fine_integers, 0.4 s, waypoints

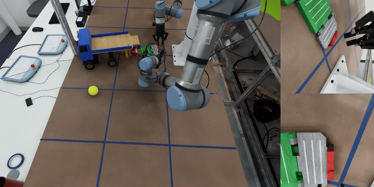R 245 -60 78, -9 33 -94, -97 -25 1, 33. L 242 155 117, -44 -75 -50, -25 -43 87, 86. Camera 379 1118 998, 2 -57 -82, -100 -3 0
24505,-6000,7751,-22941,17785,4153,3319,24177,15530,11669,20360,-5493,-3200,8630

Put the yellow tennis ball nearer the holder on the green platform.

24639,-6163,8131,-22943,17784,4139,3351,38437,24017,10738,23156,-4216,-566,8725
